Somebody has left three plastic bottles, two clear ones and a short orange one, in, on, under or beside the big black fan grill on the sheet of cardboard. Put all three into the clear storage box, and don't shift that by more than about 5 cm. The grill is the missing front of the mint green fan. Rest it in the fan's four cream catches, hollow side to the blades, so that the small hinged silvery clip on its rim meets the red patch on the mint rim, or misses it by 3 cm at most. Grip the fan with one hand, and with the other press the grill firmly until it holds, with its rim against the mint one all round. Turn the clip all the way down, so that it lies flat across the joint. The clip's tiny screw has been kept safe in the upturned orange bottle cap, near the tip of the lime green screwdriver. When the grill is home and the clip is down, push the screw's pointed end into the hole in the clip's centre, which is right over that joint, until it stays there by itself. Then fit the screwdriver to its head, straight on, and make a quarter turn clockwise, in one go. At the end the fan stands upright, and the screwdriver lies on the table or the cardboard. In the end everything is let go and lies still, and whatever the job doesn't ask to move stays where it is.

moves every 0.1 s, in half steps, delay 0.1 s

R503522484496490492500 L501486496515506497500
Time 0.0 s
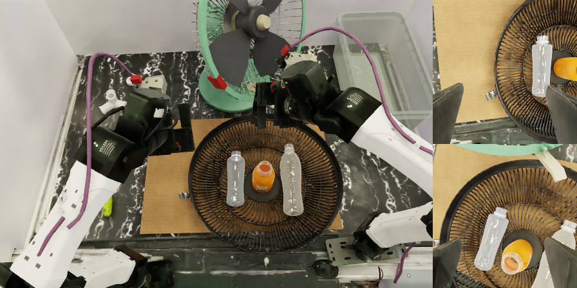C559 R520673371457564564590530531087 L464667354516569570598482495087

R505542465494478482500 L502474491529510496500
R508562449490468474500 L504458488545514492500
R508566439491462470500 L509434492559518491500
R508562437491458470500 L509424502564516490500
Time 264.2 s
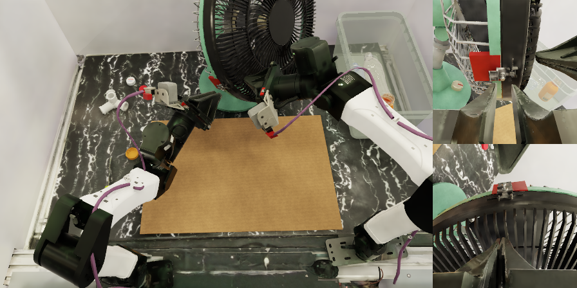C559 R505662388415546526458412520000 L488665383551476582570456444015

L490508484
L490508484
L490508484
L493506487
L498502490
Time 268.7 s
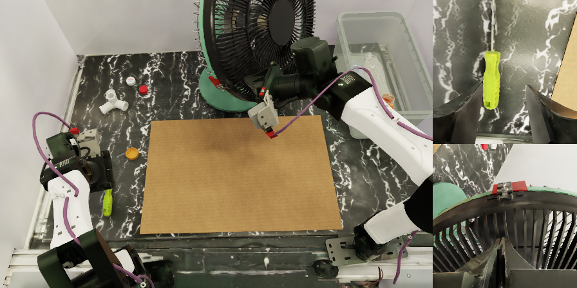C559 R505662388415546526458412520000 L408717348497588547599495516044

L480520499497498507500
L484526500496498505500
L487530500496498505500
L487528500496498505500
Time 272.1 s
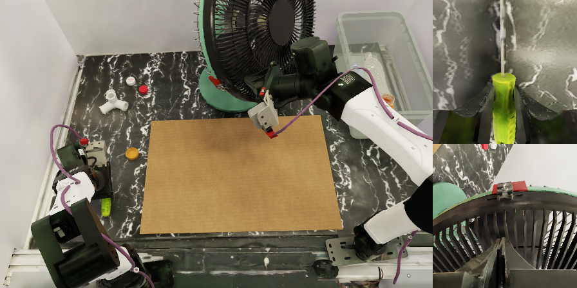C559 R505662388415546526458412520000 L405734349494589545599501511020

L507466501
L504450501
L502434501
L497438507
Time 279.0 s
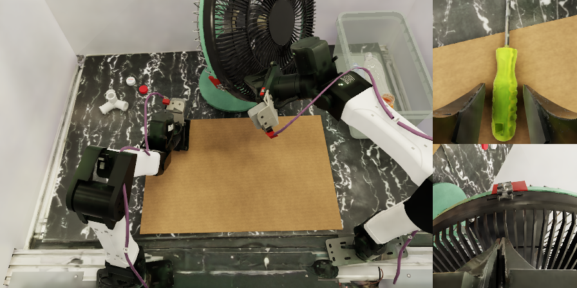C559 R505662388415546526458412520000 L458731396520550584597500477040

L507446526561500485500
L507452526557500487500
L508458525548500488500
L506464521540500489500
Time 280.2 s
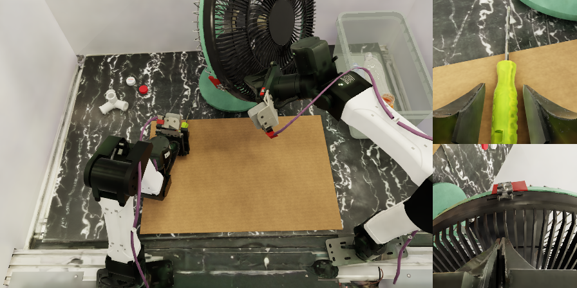C559 R505662388415546526458412520000 L459729398523519595597500477040

L503482505507500498500
L503486505
L502488504
L500492503
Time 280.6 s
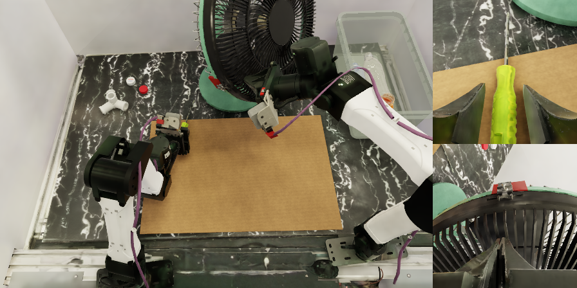C559 R505662388415546526458412520000 L459727399523517596597500477040

L500496503
L500496503
L500496503
L500496503
L500496503
hold
L500496503
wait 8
L500506503500504500500
L503510505
L503512505500506500500
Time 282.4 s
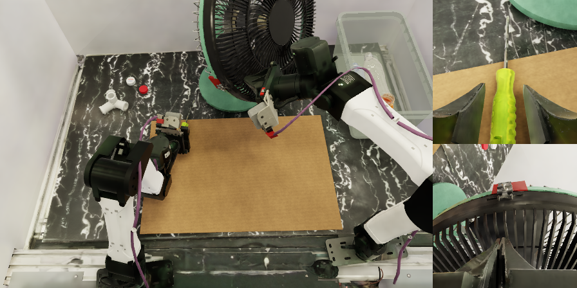C559 R505662388415546526458412520000 L459726400523515596597500477040

L505520504499508502500
L506528502496510502500
L506534499496508502500
L503536497496508502500
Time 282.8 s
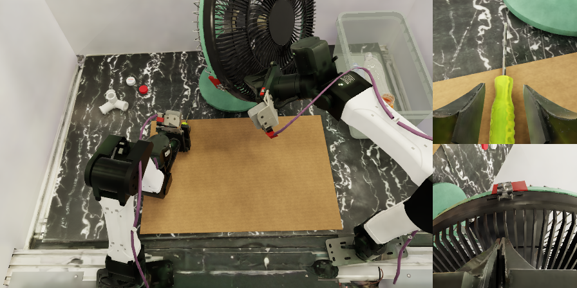C559 R505662388415546526458412520000 L460726401525514596597499475040

L501532496496506502500
L501526496496506502500
L500522497497504503461
L500520497497504503461
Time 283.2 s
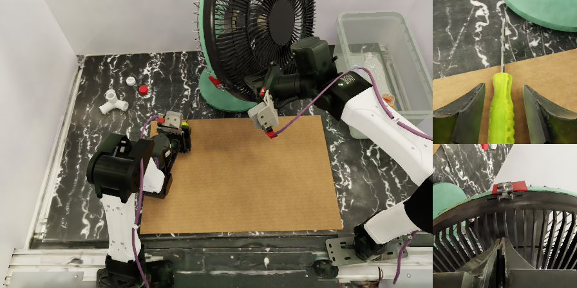C559 R505662388415546526458412520000 L460727401525515596597499474028

L498522496497504503473
L498522496496504502479
L498522496495504503479
L497522495493502502479
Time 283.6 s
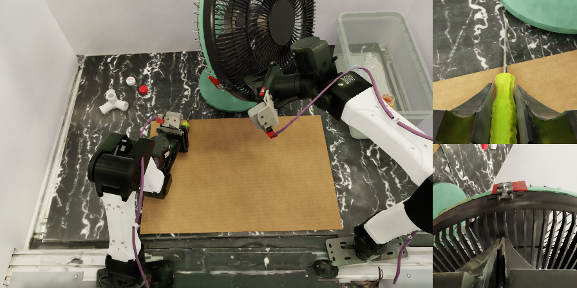C559 R505662388415546526458412520000 L461727401527512595596499473022

L497522495492500504490
L497522495492498504490
L497522495492498504490
L497522495492498504490
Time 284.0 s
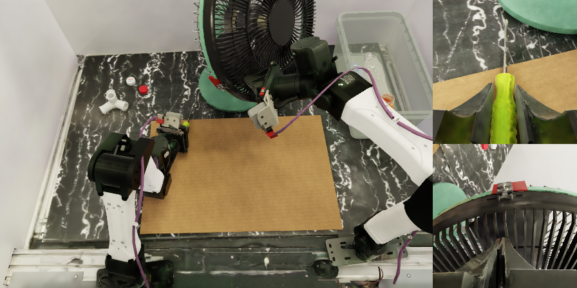C559 R505662388415546526458412520000 L461727401528512595596499472022

L497520495492498504490
L498520493493498502490
L498520493493500502490
L498518493493498502490
L498518493493498502514
L498520493493498502512
L498520493493498502511
hold
L498496499
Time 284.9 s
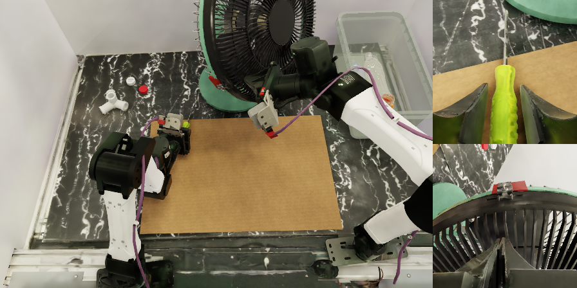C559 R505662388415546526458412520000 L461730401528515595596499472033

L498496499
L498496499
L498496499
L498496499
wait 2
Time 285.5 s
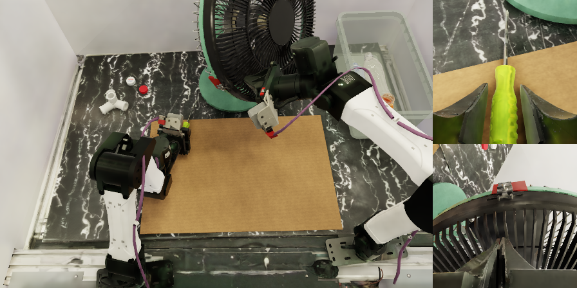C559 R505662388415546526458412520000 L461730401527515595596500472033

hold
hold
hold
hold
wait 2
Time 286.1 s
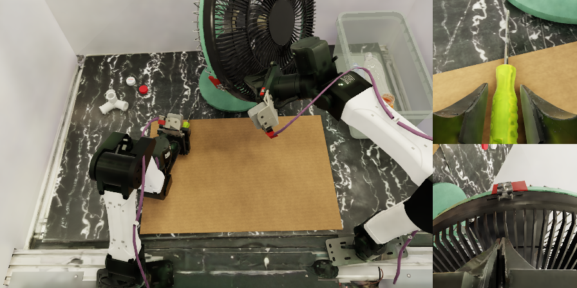C559 R505662388415546526458412520000 L460730400527516595596500473033

hold
hold
L503498500500502500467
L502498501500502500467
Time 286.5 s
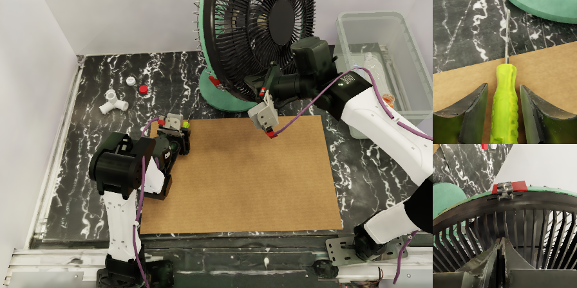C559 R505662388415546526458412520000 L460730400527516595596499473023

L502498501500502500478
L502498501500502500478
L502498501500502500478
hold
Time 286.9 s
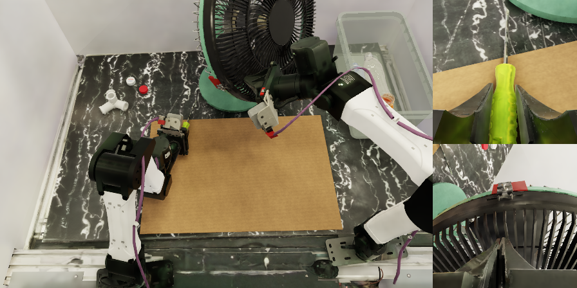C559 R505662388415546526458412520000 L460730400527516595596499473023

hold
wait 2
L498478493
L496458486
L498438470501504493490
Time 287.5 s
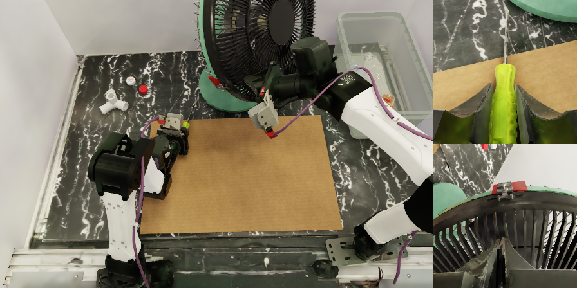C559 R505662388415546526458412520000 L460730399526519595596499473023

L503416464503506484490
L514396454505510468490
L523390446504514454490
L528392437500518446490
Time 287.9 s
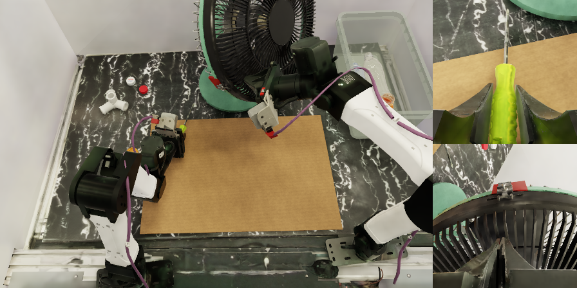C559 R505662388415546526458412520000 L459720391530521593595491472023

L531396433497520443490
L534400430494522441490
L536402427494524441490
L536406427492524440490
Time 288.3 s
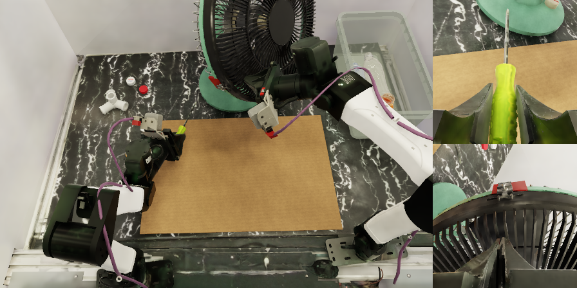C559 R505662388415546526458412520000 L461706380540515590588467466023

L536410424489524440490
L535410422488524439490
L533408421487524440490
L533408421488524442490
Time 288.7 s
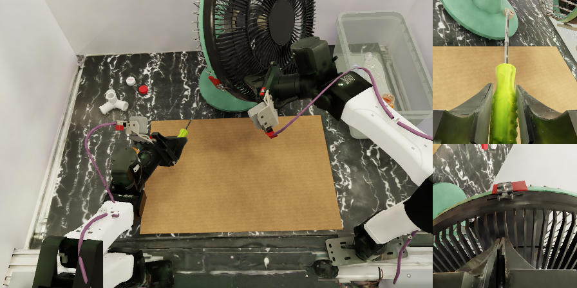C559 R505662388415546526458412520000 L463693369550507586573443462023

L533412421485524442490
L533416421485524442490
L529418423484524443490
L527436455487518456490
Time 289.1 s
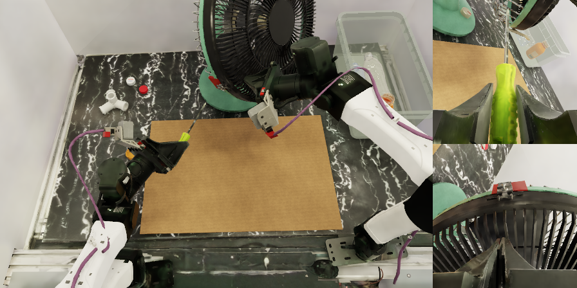C559 R505662388415546526458412520000 L466680357558497581553425460023

L524456483491514470490
L523472506495510481490
L520476514499506489490
L520460514509506492490
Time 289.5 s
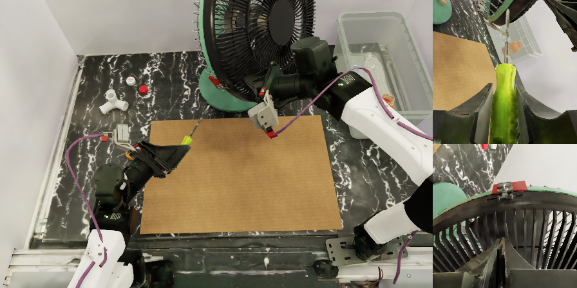C559 R505662388415546526458412520000 L468680356561499579542416467023

L516448515516502493490
L515438517521502494490
L512434520523500493490
L511428522525500495490
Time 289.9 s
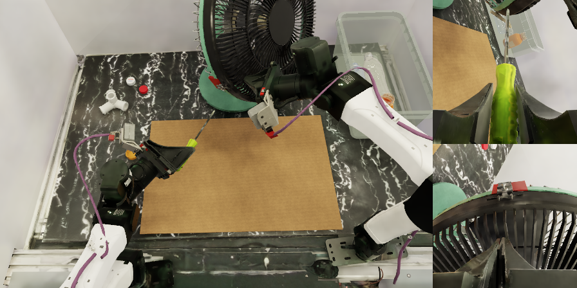C559 R505662388415546526458412520000 L470683356563503578541414471023

L508424519526498493490
L507424516526498493490
L506426512526498493490
L506428512526498493490
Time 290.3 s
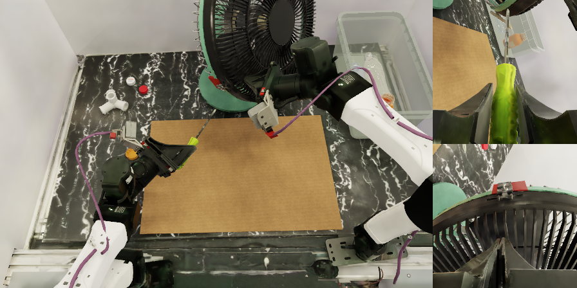C559 R505662388415546526458412520000 L471683357562503578541414470023

L504428511526500493490
L504428511526500493490
L504432511525500495490
L502448507522500495490
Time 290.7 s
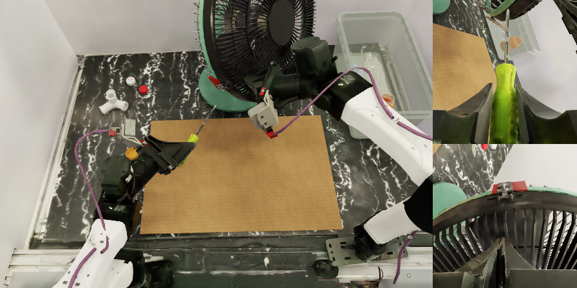C559 R505662388415546526458412520000 L471678358562498578540415466023

L500466503515500497490
L500482500511500499490
L500492500
hold
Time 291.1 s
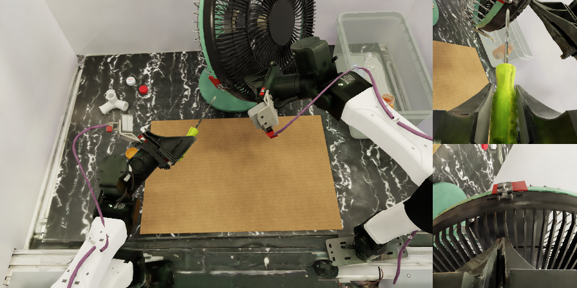C559 R505662388415546526458412520000 L471673358562492578539417460023

L500504500
L500508500
L500508500
L500510500
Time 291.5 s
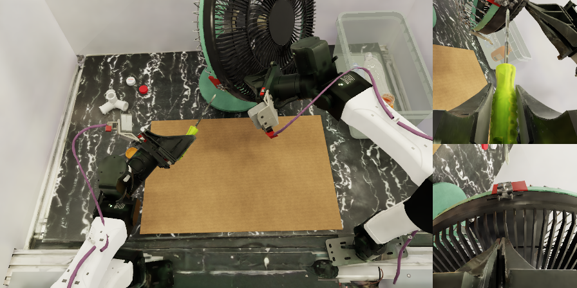C559 R505662388415546526458412520000 L471673359562491578539417459023

L500508500
L500508500
L500508500
L500508500
L500508500
L500508500
L498508499
L498506499
L500506500
L500506500
L500506500
L502506501
L503506505494500501490
L507504508
L507502511
L507494511498502499490
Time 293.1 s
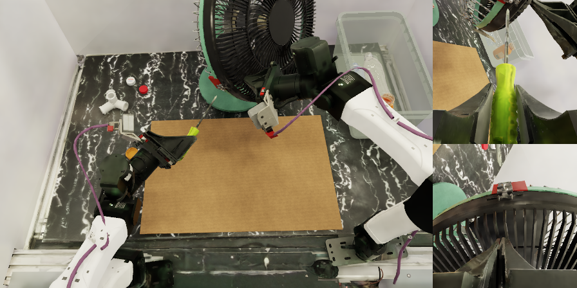C559 R505662388415546526458412520000 L472675359563494578539416462023

L505486509
L505478509
L505472507506502499490
L505468507507502498490
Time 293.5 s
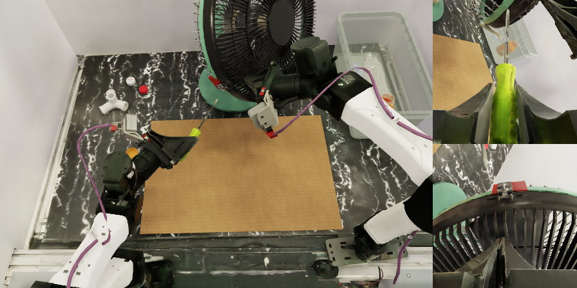C559 R505662388415546526458412520000 L472678360563497578540415465023

L505464507507502498490
L505466507507502498490
L505466504508502499490
L505468504508502499490
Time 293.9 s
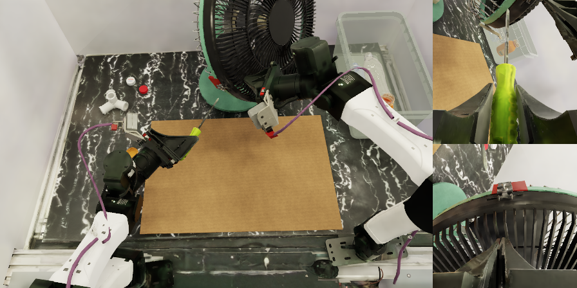C559 R505662388415546526458412520000 L473677361563497578540415465023

L505468504507502498490
L505468504507502498490
L503472503507502498490
L502482501
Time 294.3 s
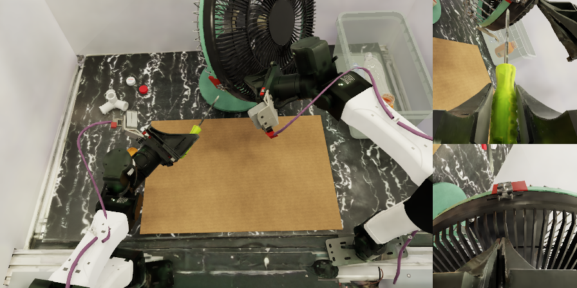C559 R505662388415546526458412520000 L473674361563495577539416463023

L501494498
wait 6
L500496500
L503494500
L503494500
L503492500
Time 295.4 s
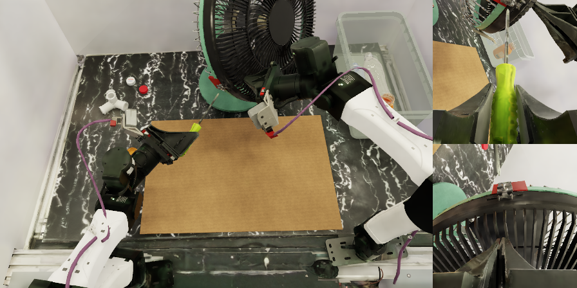C559 R505662388415546526458412520000 L473673361563495577539416462023

L503494500
L503496500
hold
L503500500500500500490
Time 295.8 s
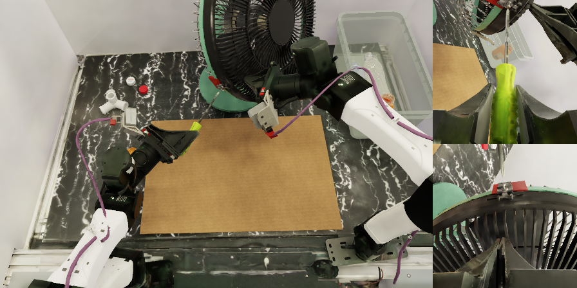C559 R505662388415546526458412520000 L473673361563494577539416462023

hold
hold
hold
hold
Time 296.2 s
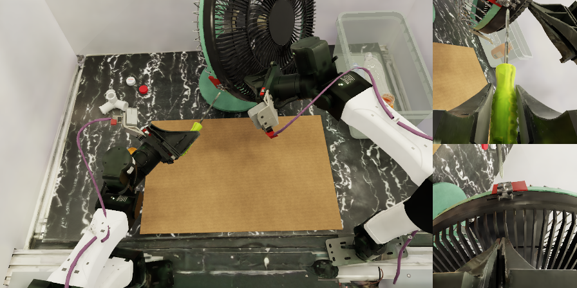C559 R505662388415546526458412520000 L474672361564494577539416461023

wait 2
L500500503
hold
L499498504
L499498504
L499498504
L499500504
hold
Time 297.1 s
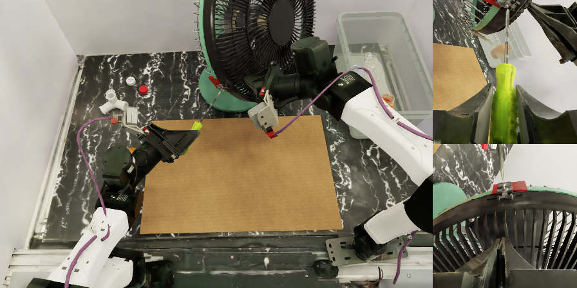C559 R505662388415546526458412520000 L474672362564494577539416461023

L499500504
hold
hold
hold
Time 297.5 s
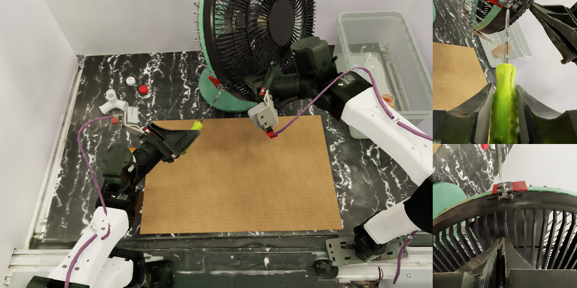C559 R505662388415546526458412520000 L474673362564495577539416462023

hold
L500496500
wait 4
L499498502
hold
hold
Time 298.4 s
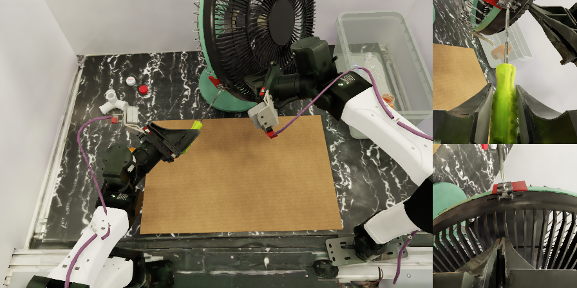C559 R505662388415546526458412520000 L474672362564494577539416461023

L500500503
hold
hold
L500500503
hold
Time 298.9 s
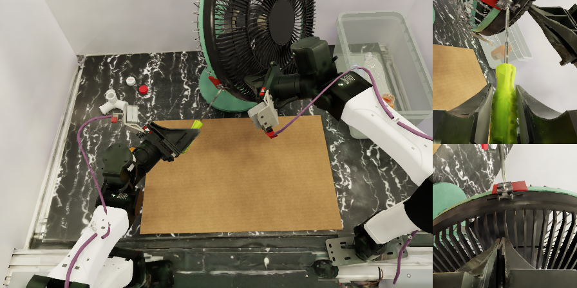C559 R505662388415546526458412520000 L474672362564494577539416462023

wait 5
L499498502
hold
L497496503
L500494503502500501490
L499492504503498500490
L499492504
L497490503
L496490505
L496490505
L496490505
L497490503
L497490503
L497490503
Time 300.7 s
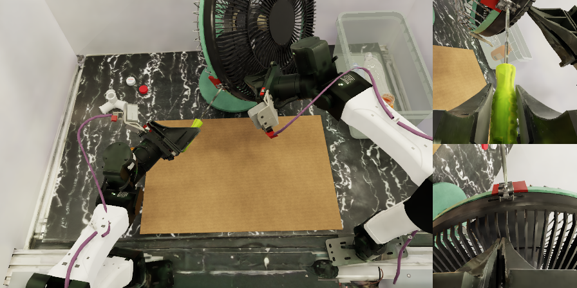C559 R505662388415546526458412520000 L474671363564494577539416461023

L497492503
L497494503
L499496502
L499496502
L499496502
L497498500
L498500499
L500502497
L501504496500500500490
L499506494
L501508493
L501508493499502502490
L502510491
L501510493
L502510491
L502510491
L501510493
L501510493
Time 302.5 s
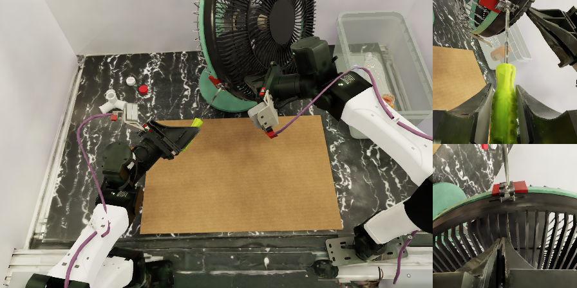C559 R505662388415546526458412520000 L474670363564493577539416461023

L502514494
L502516494
L502518494
L504518495494502501490
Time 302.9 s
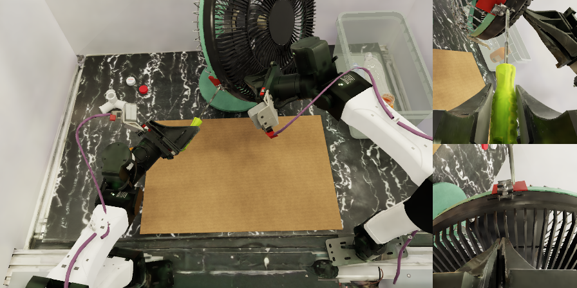C559 R505662388415546526458412520000 L474670363563492577539417460023

L504518495494502501490
L504518495494502501490
L503516497
L501510498
L501506498
